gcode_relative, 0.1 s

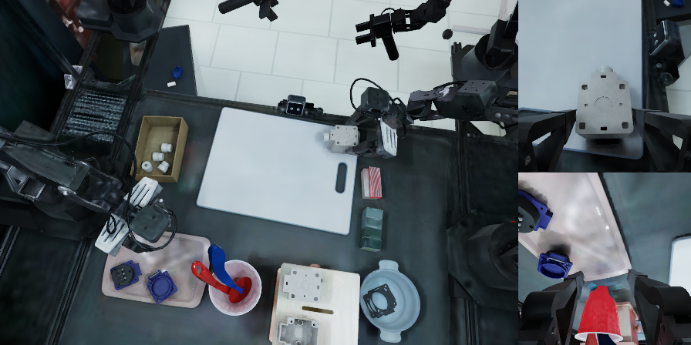R 70 -245 84, 18 40 -90, -94 34 -4, 43. L -231 136 54, 5 -69 -72, -100 -7 0, 60. Camera 153 -24 769, -34 -5 -94, -15 99 0

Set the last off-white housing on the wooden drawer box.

T1 G91 G1 X-19.8 Y18.8 Z1.3 A0.3 B-0.3 C3.4 S42.0
T2 G91 G1 X0.0 Y0.0 Z0.0 A-0.2 B0.0 C0.1 S39.7
